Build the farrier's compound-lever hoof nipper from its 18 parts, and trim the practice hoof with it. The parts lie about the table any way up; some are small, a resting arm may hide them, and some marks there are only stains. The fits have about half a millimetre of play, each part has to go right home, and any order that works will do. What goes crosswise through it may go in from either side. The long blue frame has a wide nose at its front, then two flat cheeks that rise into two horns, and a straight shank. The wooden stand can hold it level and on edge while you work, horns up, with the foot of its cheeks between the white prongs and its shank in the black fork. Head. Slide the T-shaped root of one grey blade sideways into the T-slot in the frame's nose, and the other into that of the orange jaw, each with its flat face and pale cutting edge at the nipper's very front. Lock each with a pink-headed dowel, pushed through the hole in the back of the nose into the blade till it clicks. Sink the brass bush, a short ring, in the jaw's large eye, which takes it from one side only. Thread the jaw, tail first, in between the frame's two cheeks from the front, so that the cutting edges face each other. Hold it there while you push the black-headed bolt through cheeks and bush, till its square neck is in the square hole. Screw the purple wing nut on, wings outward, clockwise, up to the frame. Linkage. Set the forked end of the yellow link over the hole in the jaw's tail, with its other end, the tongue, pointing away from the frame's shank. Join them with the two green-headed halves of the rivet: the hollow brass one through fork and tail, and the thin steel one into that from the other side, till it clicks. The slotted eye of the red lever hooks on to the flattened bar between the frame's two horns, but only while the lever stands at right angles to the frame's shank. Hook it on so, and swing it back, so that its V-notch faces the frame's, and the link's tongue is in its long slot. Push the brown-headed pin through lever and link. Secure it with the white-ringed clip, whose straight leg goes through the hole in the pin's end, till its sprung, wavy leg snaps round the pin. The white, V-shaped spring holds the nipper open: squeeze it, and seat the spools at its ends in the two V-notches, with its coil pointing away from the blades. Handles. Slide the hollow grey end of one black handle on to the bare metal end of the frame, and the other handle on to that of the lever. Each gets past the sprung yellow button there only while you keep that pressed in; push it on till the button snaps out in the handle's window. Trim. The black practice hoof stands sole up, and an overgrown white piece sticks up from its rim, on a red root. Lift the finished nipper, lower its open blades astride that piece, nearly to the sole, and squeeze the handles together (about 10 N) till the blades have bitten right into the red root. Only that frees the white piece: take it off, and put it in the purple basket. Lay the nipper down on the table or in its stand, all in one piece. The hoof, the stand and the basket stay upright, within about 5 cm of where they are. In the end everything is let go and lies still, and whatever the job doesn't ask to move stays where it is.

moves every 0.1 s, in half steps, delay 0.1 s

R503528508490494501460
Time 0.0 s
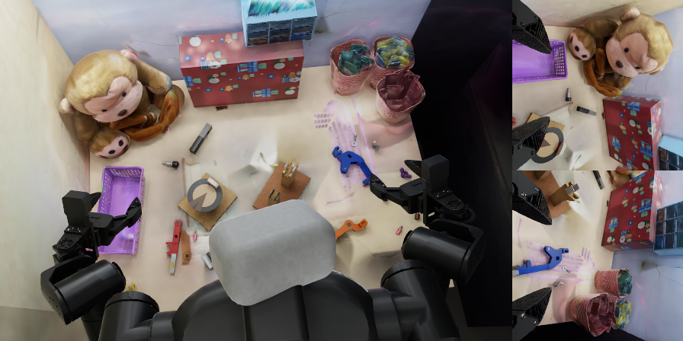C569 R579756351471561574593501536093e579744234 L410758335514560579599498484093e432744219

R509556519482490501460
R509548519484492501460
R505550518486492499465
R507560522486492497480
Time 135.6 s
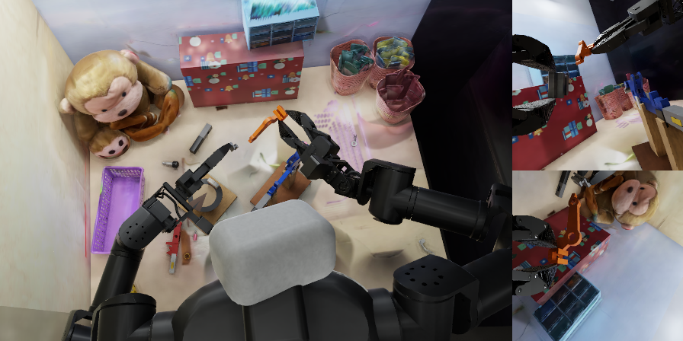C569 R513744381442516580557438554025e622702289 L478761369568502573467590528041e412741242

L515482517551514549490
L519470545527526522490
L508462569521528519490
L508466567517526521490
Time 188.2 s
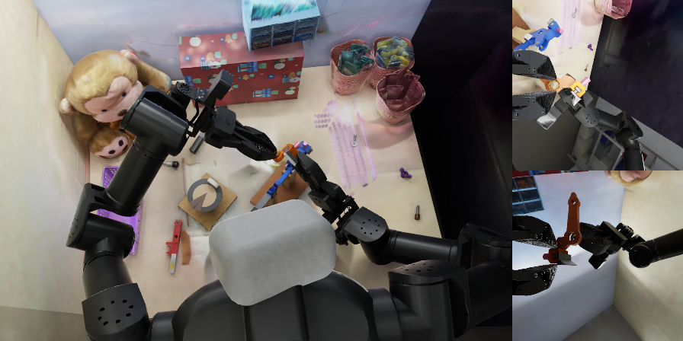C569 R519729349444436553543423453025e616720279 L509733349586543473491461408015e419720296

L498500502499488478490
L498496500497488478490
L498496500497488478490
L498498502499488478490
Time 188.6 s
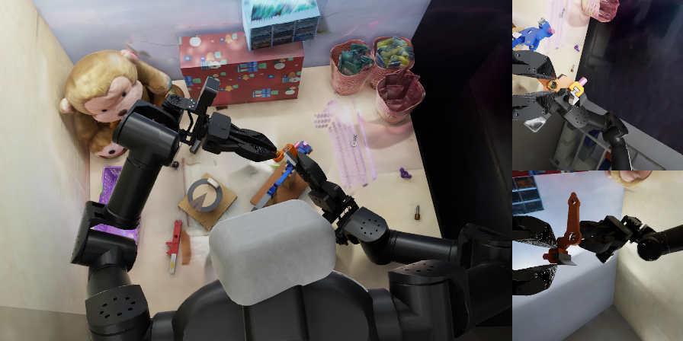C569 R519729349444436553543423453025e616720279 L509732350593530480492462408015e419727290

L500502500499494488490
L502504498
L502502498
L502504498
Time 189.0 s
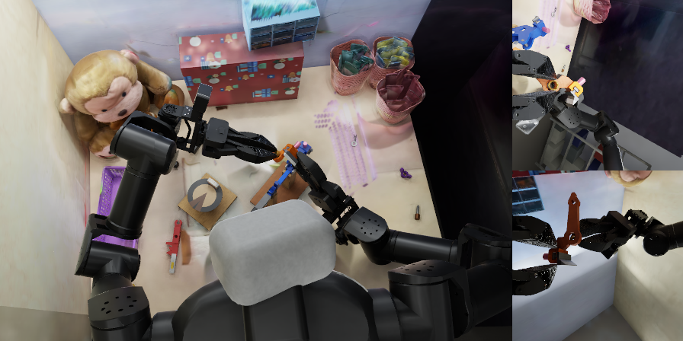C569 R519729349444436553543423453025e616720279 L509732349596523483492462408016e420731285

L500504498
L498504498
L498506498
L496506498502500504490
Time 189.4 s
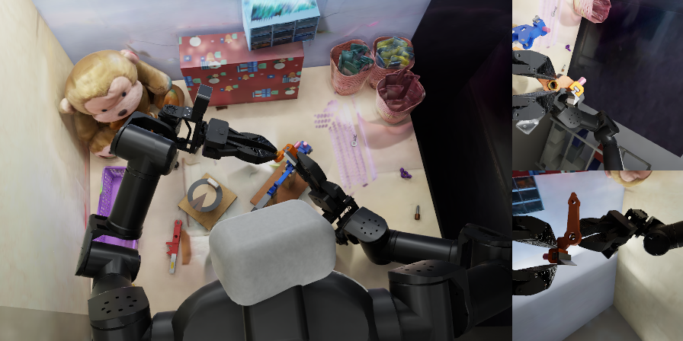C569 R519729349444436553543423453025e616720279 L509733349596523483492462408016e420730285

L498504498501504512490
L500502498501510520490
L502500500503512522490
L504500500503510522490
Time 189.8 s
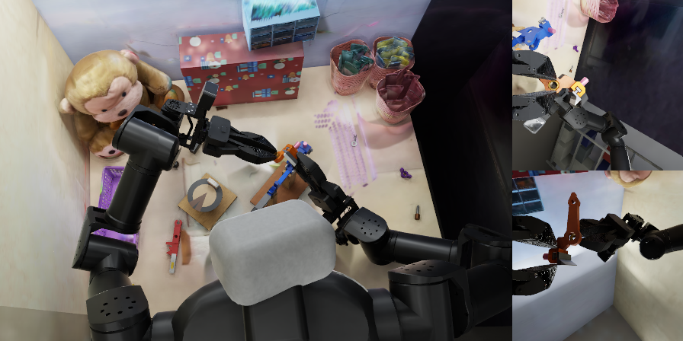C569 R519729349444436553543423453025e616720279 L509733349593532479492462408015e419727289

L504500498503508520490
L502500498503508516490
L502500498501504508490
hold
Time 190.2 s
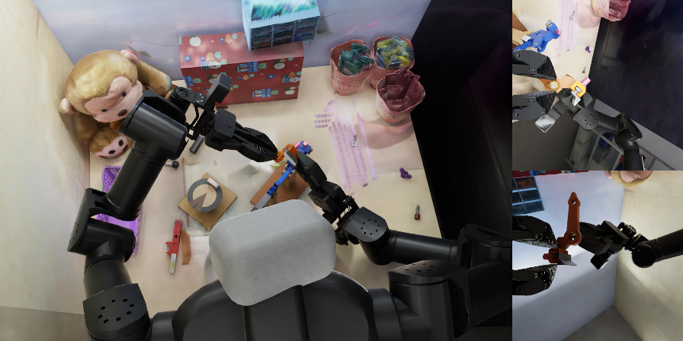C569 R519729349444436553543423453025e616720279 L510733349587543475492463407015e419721295

hold
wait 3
L502500498500500500514
L502500498500500500506
hold
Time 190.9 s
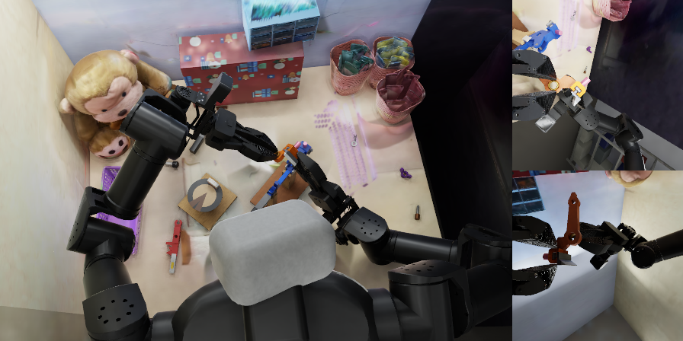C569 R519729349444436553543423453025e616720279 L510733349586544475492463407019e419721295

hold
hold
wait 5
L488494503
L473486508
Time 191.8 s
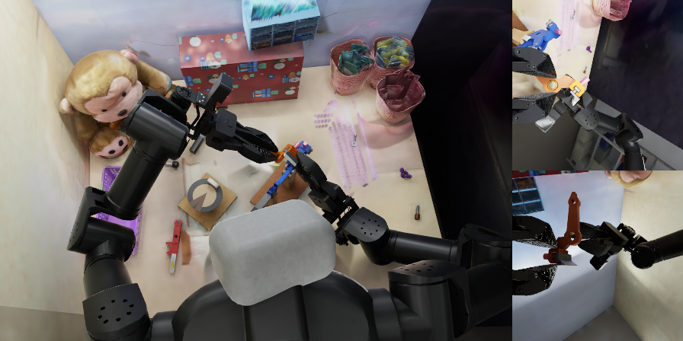C569 R519729349444436553543423453025e616720279 L510733349586544475492463408021e418720296

L455500517505502514517
L444518524512502527517
L444538524514502529513
L447550521510504527505
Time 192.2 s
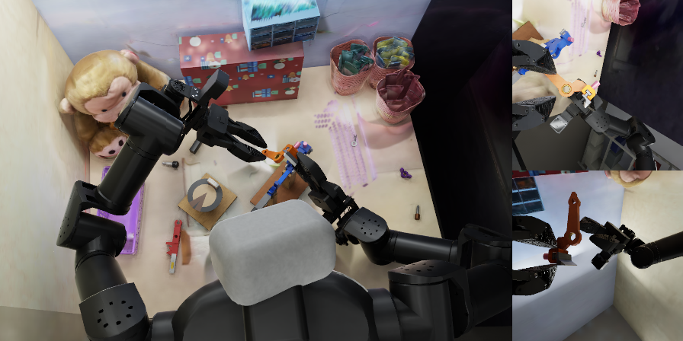C569 R519729349444436553543423453025e616720279 L502735351581554476494466406035e415716297

L449556519508504525500
L467534514507502516500
L465534514505500514500e478476501
L455546517509502519500e476474500
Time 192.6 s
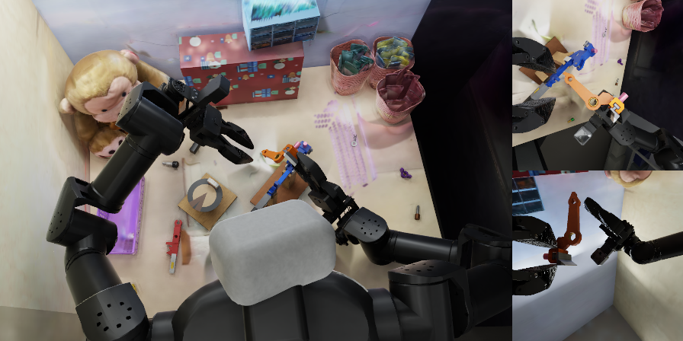C569 R519729349444436553543423453025e616720279 L495744354572566477496470405037e411712297

L440558522509502523500
L461538514505502514500
L461536514505502514500
L453544519509504519500
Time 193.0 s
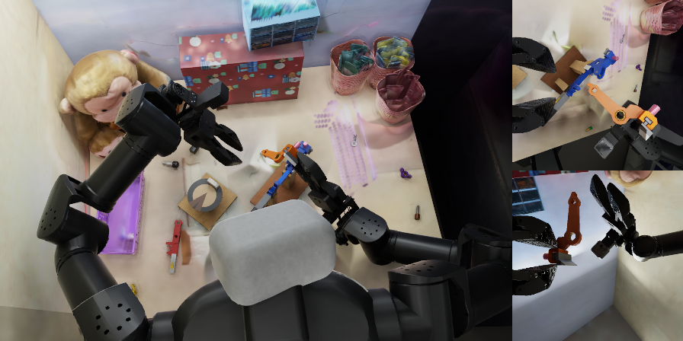C569 R519729349444436553543423453025e616720279 L487754356563575479497475403037e408709297

L445554520509502521500
L461536514505502514500
L461536516505502514500
L453542521509504519500
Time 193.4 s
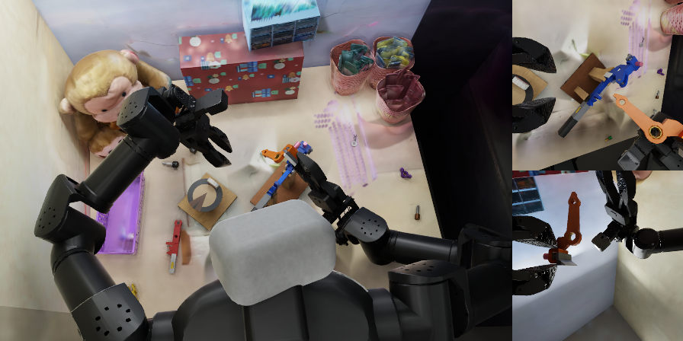C569 R519729349444436553543423453025e616720279 L479763359553583481497479402037e407708297

L443552520509504521500
L459534513505502512500
L459534513505502514500
L449544521509504519500e494488504
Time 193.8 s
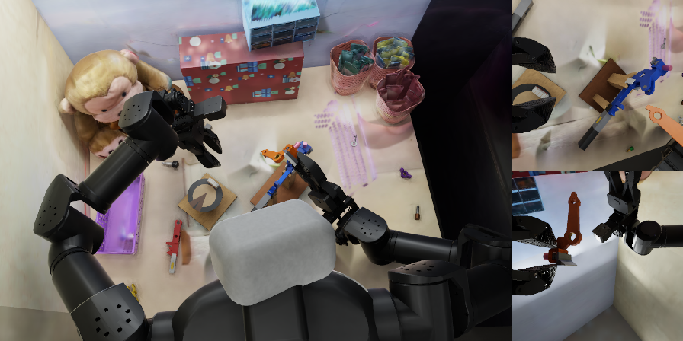C569 R519729349444436553543423453025e616720279 L471771362543589484496484401037e406708297

L443552520509504521500e496490502
L455534513505502514500
L459532513505502514500
L449540521509504521500
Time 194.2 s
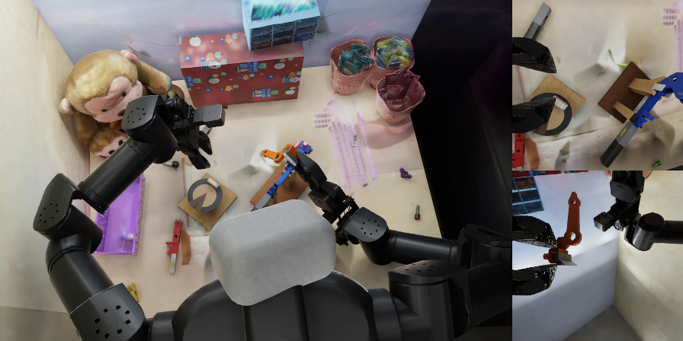C569 R519729349444436553543423453025e616720279 L463780365532594487495488401037e406707297

L441548520509506523500
L461532514505504514500
L459530515505504516500
L451538521509506523500
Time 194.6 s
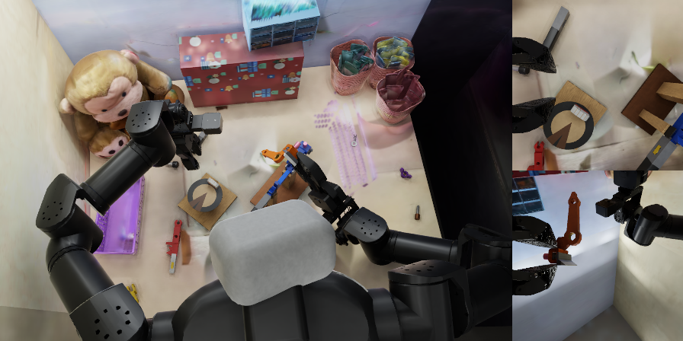C569 R519729349444436553543423453025e616720279 L453788368519598491493492401037e407707297

L445544518509506523500
L451538515507508522500
L457528515507506520500
L467520514507506516500
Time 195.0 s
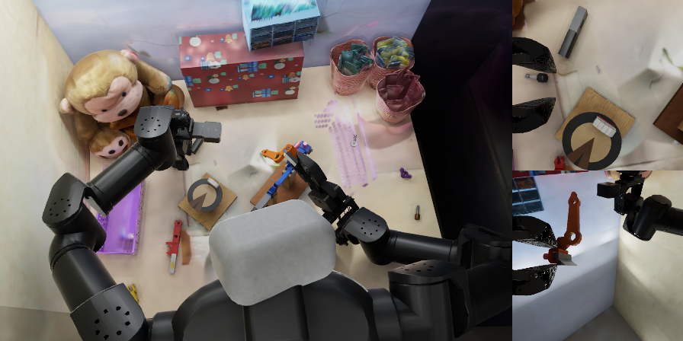C569 R519729349444436553543423453025e616720279 L444796371503600495489496401037e408708298

L469516512505504514500
L477512511503504510500
L481506509503504510500
L479504509503504512500
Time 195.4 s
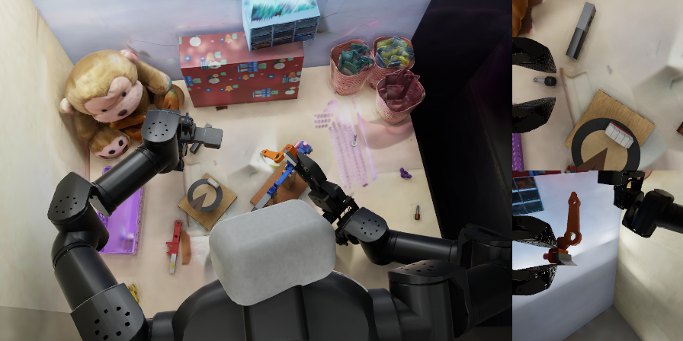C569 R519729349444436553543423453025e616720279 L439800372494600498486498401037e410708299

L483502509503504512500
L486502507503502510500
L486502507503502508500
L486502507503502508500
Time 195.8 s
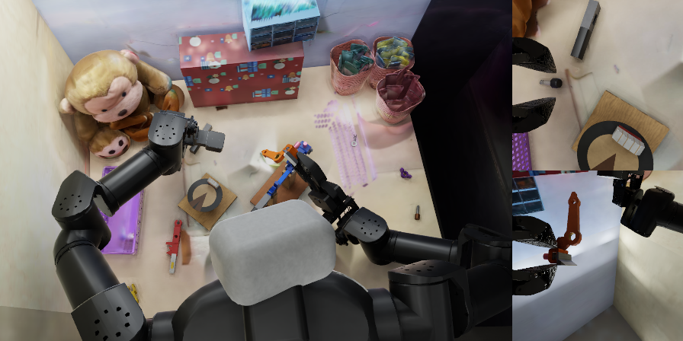C569 R519729349444436553543423453025e616720279 L437801373487599500483498401037e411709300

L485500509503504510500
L488498507504502506500
L492498505e500506496
L494496504
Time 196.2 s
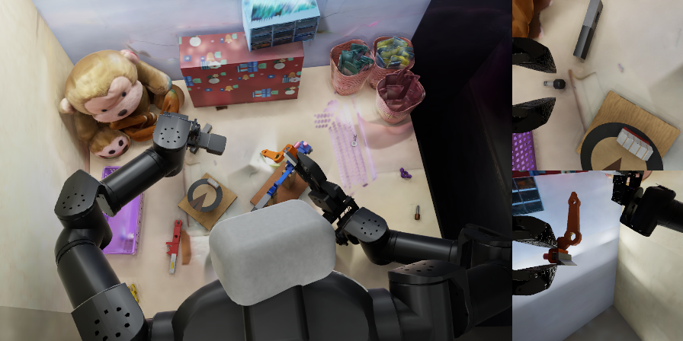C569 R519729349444436553543423453025e616720279 L435802374482598503481499402037e412709300

L496498502
L496498504
L496498504
L496498502
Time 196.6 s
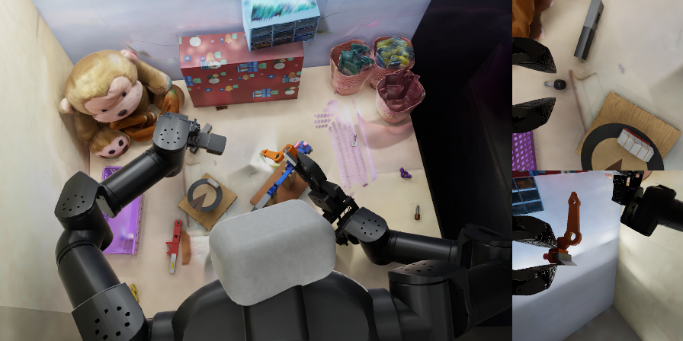C569 R519729349444436553543423453025e616720279 L435802374482598503481499402037e412710299

L498498502
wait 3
L492518501500504500500
L488532503500506498500
L486534499498506498500
L490528497
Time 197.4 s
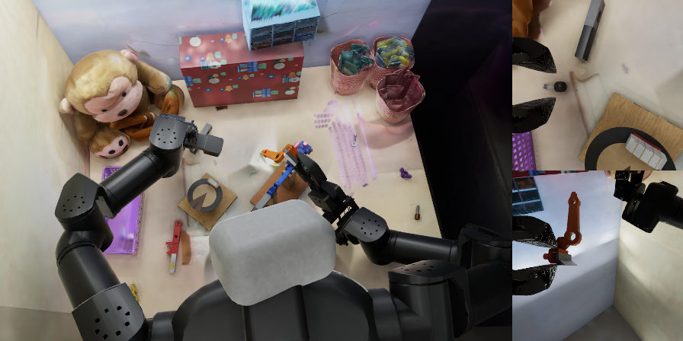C569 R519729349444436553543423453025e616720279 L433805375483598504478500402037e412710299

L496524500
L500524496
L500520496
L500516496
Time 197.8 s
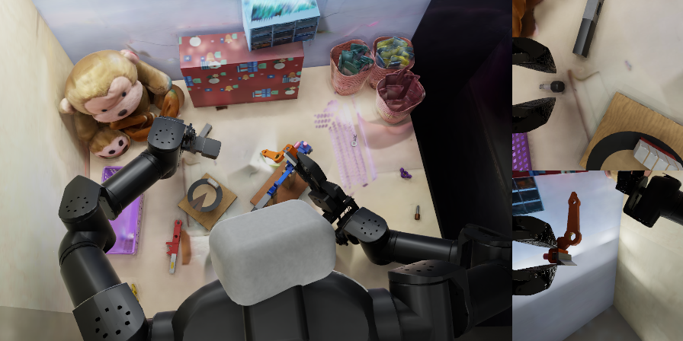C569 R519729349444436553543423453025e616720279 L432809375483599504478500403037e413711299

L502514498
L502514498
L500514496
L500514496
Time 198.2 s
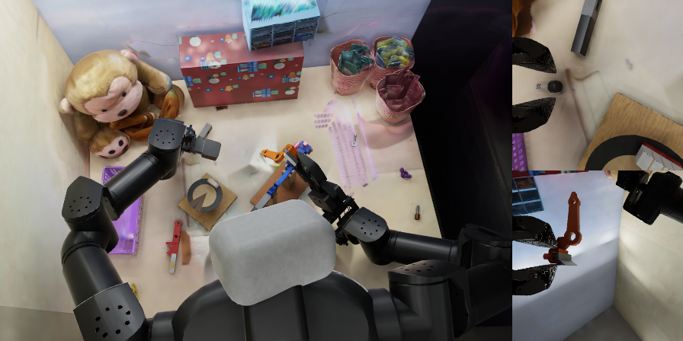C569 R519729349444436553543423453025e616720279 L431811375483599504478500403037e414712299

L502510496
L502506496500500500462
L502504498500500500462
L502504498500500500472
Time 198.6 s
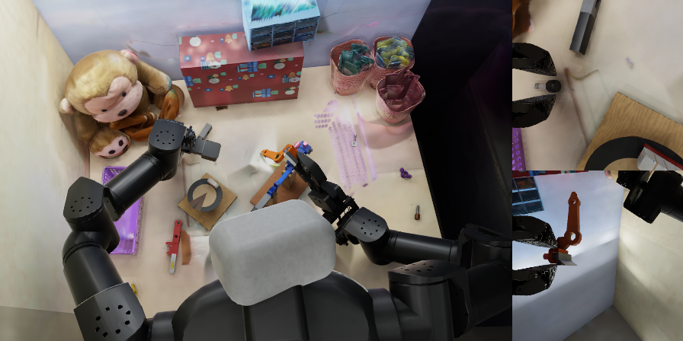C569 R519729349444436553543423453025e616720279 L431813375483599504478500403024e414713299

L502504498500500500480
L502502498500500500480
L502502498498500500480
L500502498
L502502498
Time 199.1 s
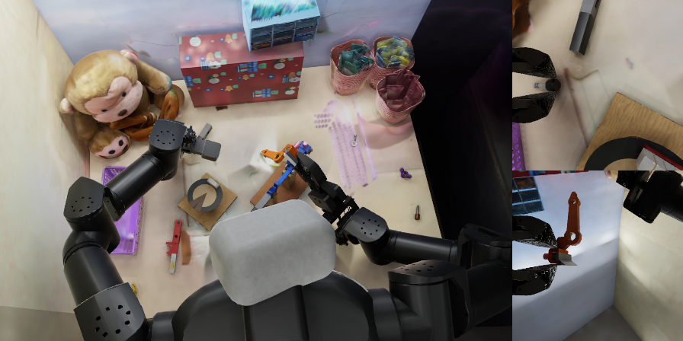C569 R519729349444436553543423453025e616720279 L431813375483599504478500402020e414713299

hold
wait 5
R505478508486496503490 L502482498
R511456515472490506490 L502462498
R517448517473490508490 L504438502502500498490
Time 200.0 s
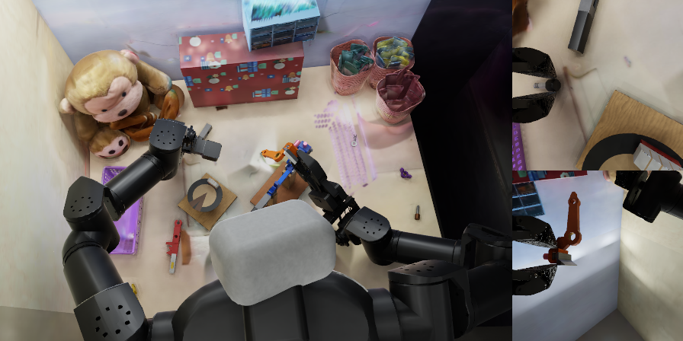C569 R520727350444440557545420460025e618718278 L432811374483599502478499403020e414712299

R517460519478492507490 L508426507502500494490
R515470519480492505490 L511420509501500492490
R522472527476492506490 L532434506499498480490
R528472536469490508490 L552448503498496468490
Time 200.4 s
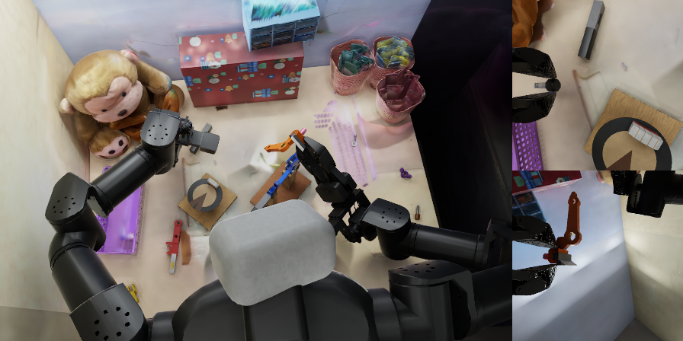C569 R523720354443448564551417479025e625708278 L434798374489599502478499402020e408708298

R529478540470490506490 L562464496498496464490
R529484540472490506490 L567474492498496464490e491518483
R520492525482494505490 L547486493498498476490e499518488
R522498527484496503490 L549488491497496478490
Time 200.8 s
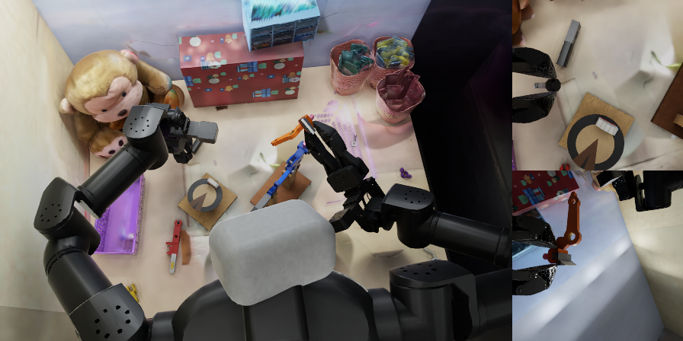C569 R528717362440460569557418501025e629699277 L446792373512599500480502402020e405708296

R524508534478494505490 L563486488496494474490
R528504536482494503490 L561488488498496476490
R530512538478494505490 L561484492498494476490
R535520544472492506490 L571478491496490470490
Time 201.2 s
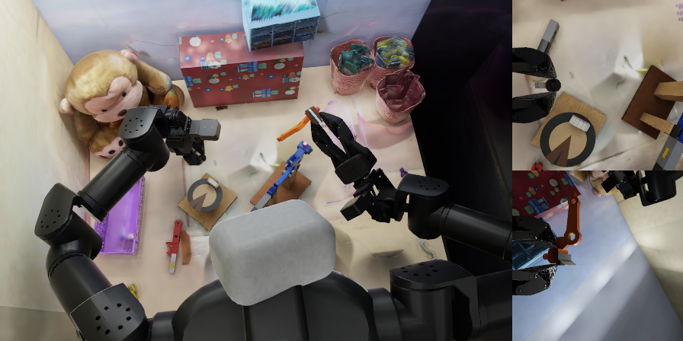C569 R532718367438468572559421516025e631695277 L458790371528596498484503401020e405711294

R528516534482496503490 L550480495497492478490
R530522536482496503490 L546478495495492478490
R531536542472490506490 L558472496494488470490
R530524536482496503490 L540480499495492478490
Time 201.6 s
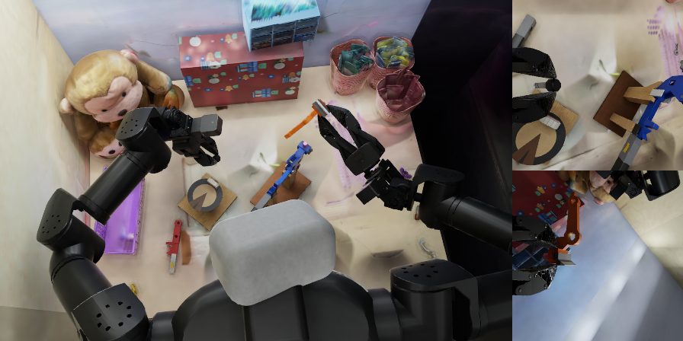C569 R537723374435479573561428534025e631694277 L469786369546589497491501400020e406714292

R526526534484496503490 L534482500495492482490e511520491
R526542536476492506490 L544476501494488476490e513524491
R530540538480496505490 L540478501493488478490
R526542532482496505490 L532480502495488482490
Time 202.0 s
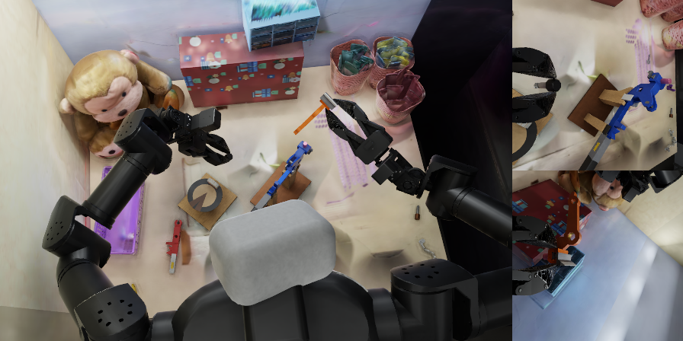C569 R542730382432488572561436547025e629696279 L477782368559580497499498400020e408717291

R524550534478494507490 L536476502493486480490
R528552534478496505490e484534507 L536478500493488480490
R524552530480494505490e482536507 L532478504493488482490
R526556532480494507490 L530478506491486481490
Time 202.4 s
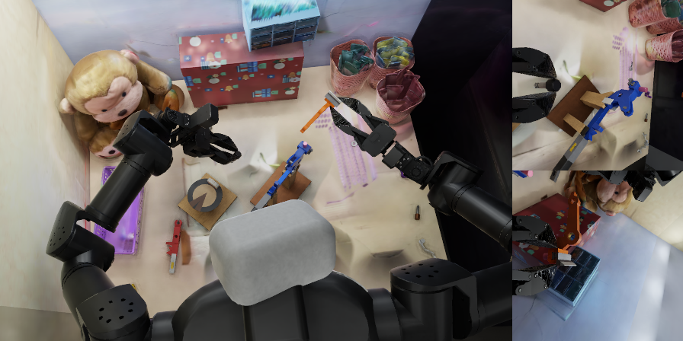C569 R546739388428496570560447559025e627701282 L484779369570572499507492401020e409720289

R528562534478496505490 L530478506491486479490
R522562529478494505490 L528480506491486481490
R520564527480494505490 L524482506489484483490
R520570527480496505490 L524480506489484481490
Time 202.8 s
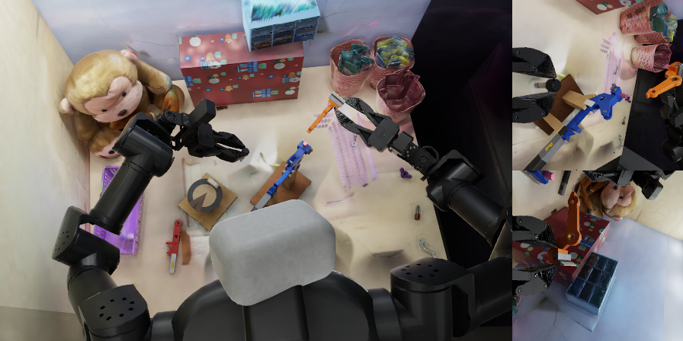C569 R551752394425505566559459570025e621708285 L489775370578562502516484403020e411723288

R513542517488498501490 L516486503495492488490
R511542515490498501490 L514488505493492490490
R511556517484494505490 L518484507489488485490
R513572519480494505490 L520482507489484483490
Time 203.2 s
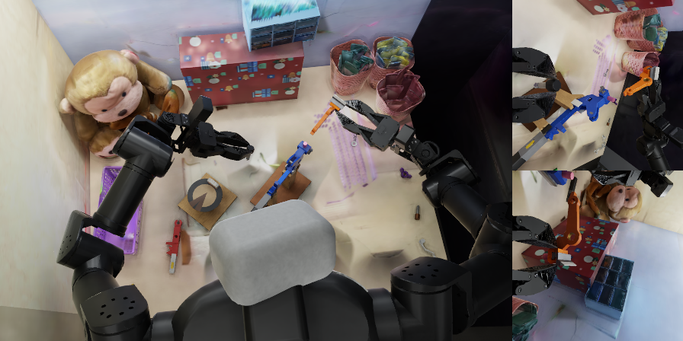C569 R553763397422510562557469576025e615715289 L493772370584554505521476405020e413725287

R511570515482496505490 L520484507487482483490
R509570513484498503490e428550523 L522482507485482481490
R506560506488498503490 L520482507487486483490
R497550492492502503490 L515484509487486483490
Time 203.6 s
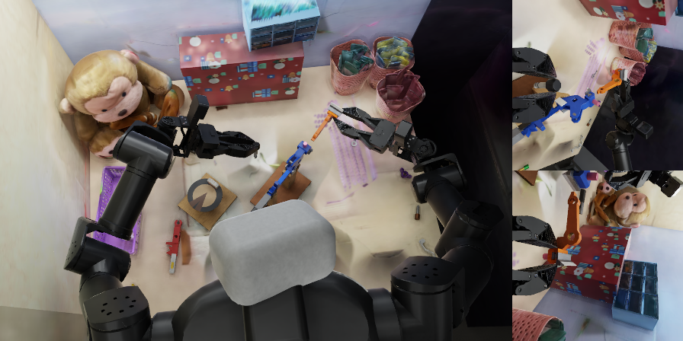C569 R554777398419516556553481582025e603723294 L497769372589545511529464411020e416729285

R484554475492502501490 L515486511483482481490e529524490
R482540473 L512490507487486487490e525520490
R474524464 L514488507485484485490
R469506458 L515482511481480481490
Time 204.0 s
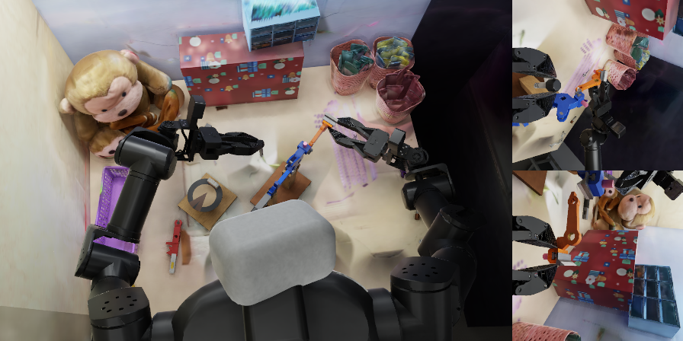C569 R550785395419517557555485582025e597728294 L500768373592537516534451419020e420732283

R476504462 L517486511477480476490
R489506479 L515486511475480476490
L509490511475478476490
L507492510475480476490
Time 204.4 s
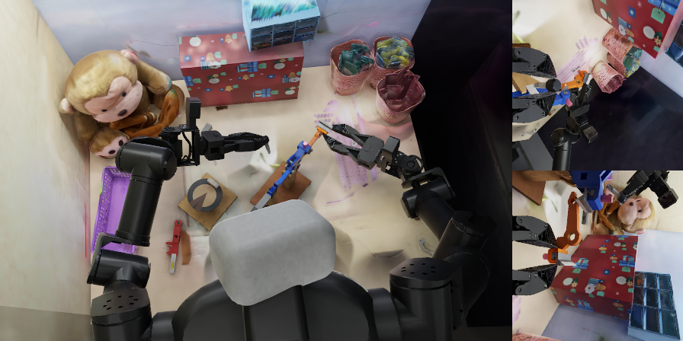C569 R547786390419517556554485583025e603727290 L503765375593526524536434434020e426736281

L503496508473480478490
L501496510473480478490
L499496508475482476490e513510489
L499500508475482476490e509508489
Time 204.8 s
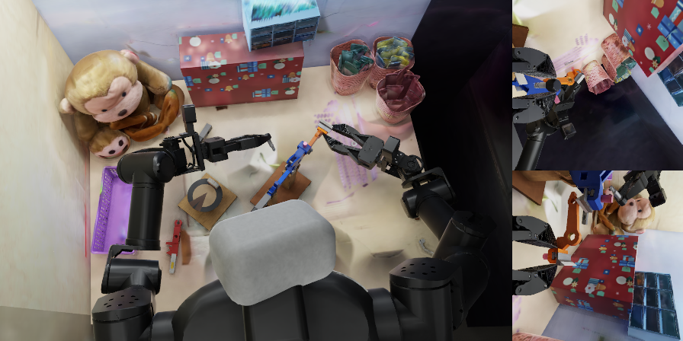C569 R547786390419517556554485583025e603727290 L505765376593517533532418452020e432739278

L497508508473482478490
L502506504473484476490
L506502502474484474490
L508504505474484474490
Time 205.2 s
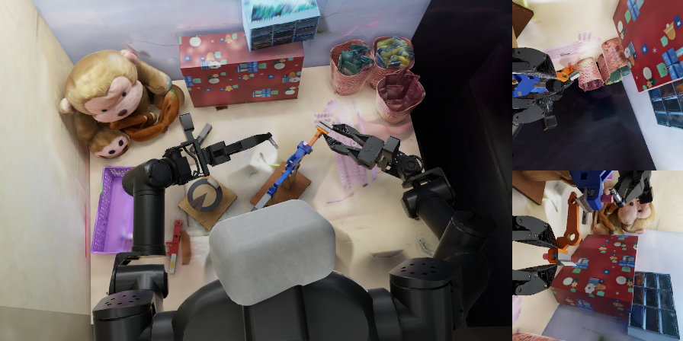C569 R547786390419517556554485583025e603727290 L505766377591509541522407472020e436741276

L512510503474484474490e511508485
L514514503474486474490e505508482
L510542495483492487490
L508540499493496492490
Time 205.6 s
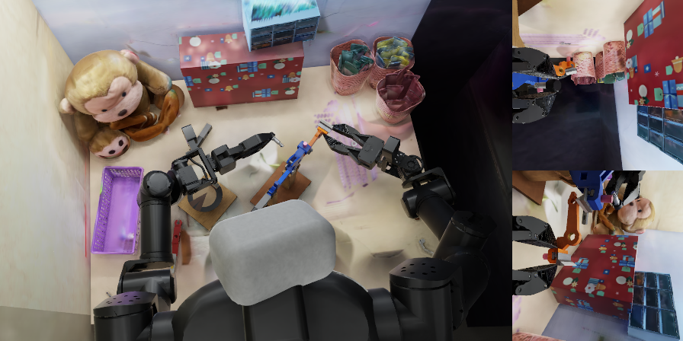C569 R547786390419517556554485583025e603727290 L507768378587502549508401491020e439743273

L506532498496498496490
L506526500496498498490e482494507
L504518502e476494506
L502524496498502502490
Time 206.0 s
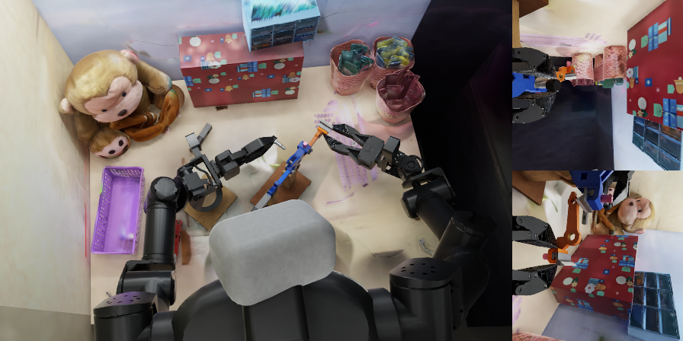C569 R547786390419517556554485583025e603727290 L509774378586500552503400494020e439743273

L502514500
L500508504500500498490
L500508504
L500510502e484494505
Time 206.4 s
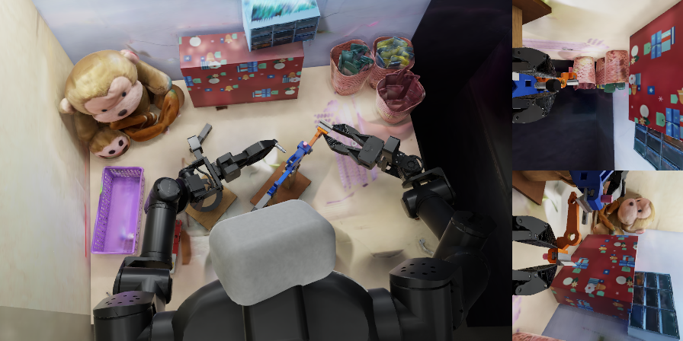C569 R547786390419517556554485583025e603727290 L509777377586500551503400495020e437742274

L500508502e480494505
L498512498
L500504500
L498498504
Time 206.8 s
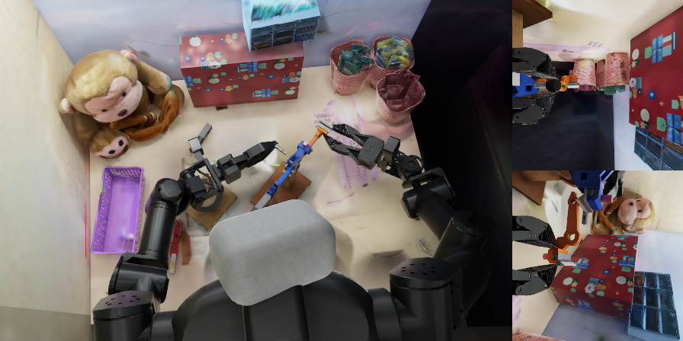C569 R547786390419517556554485583025e603727290 L510779377586500551503400495020e435742275

L498496504
L498496504
L498496504
L498498502
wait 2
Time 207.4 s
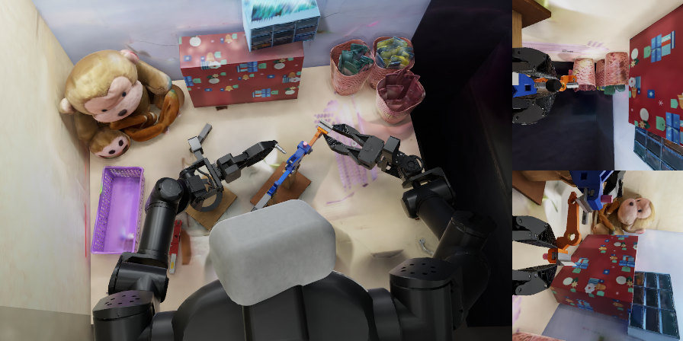C569 R547786390419517556554485583025e603727289 L509779377586500551503400495020e435741276

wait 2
R498500500
R496502500500504500490
R494502496498504502490
R491504489
R494504494
hold
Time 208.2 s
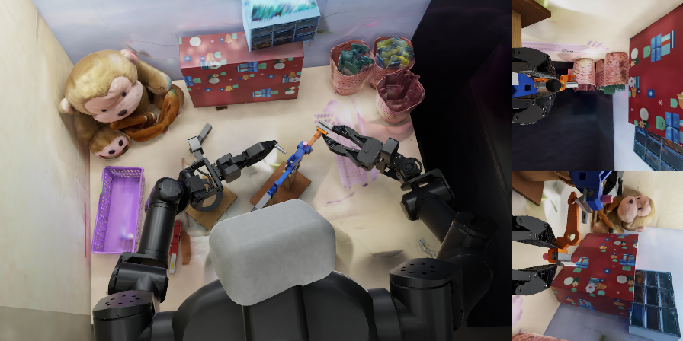C569 R547786390420517558556486582025e604727288 L509779377586500551503400495020e435741276

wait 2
R496502498496500502490
R494502496
R494500496
hold
